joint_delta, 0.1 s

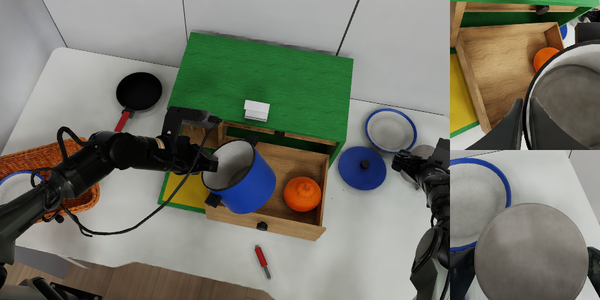R joints -17 122 -73 54 4 -56, 503 -463 54, 65 -17 -74, -26 -97 0, 99. L joints -27 85 -66 -34 39 4, 323 45 251, 34 -62 -71, -30 -79 54, 5. Camera 12 -48 990, 42 8 -91, 20 -98 0

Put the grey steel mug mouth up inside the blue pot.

R498501494515501485466 L490526460638500484495
